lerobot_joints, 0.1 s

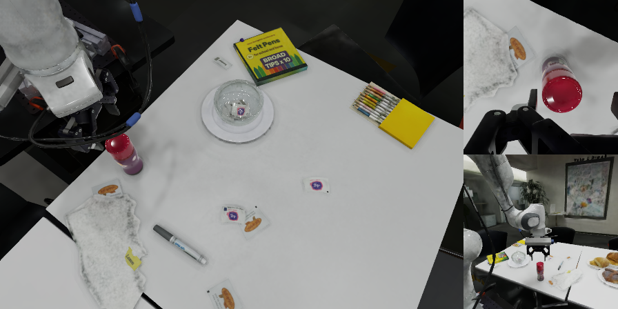R joints 23 -1 -33 -152 0 151 -41, 415 -69 154, -1 2 -100, -49 87 2, 78. Camera 801 -134 653, -30 34 -89, 74 67 1
{"j1.pos": 22.6, "j2.pos": -1.3, "j3.pos": -32.6, "j4.pos": -152.0, "j5.pos": 0.4, "j6.pos": 151.2, "j7.pos": -40.6, "grip.pos": 88}

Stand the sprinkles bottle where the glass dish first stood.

{"j1.pos": 22.8, "j2.pos": 0.3, "j3.pos": -32.4, "j4.pos": -151.0, "j5.pos": 1.1, "j6.pos": 151.8, "j7.pos": -41.9, "grip.pos": 88}
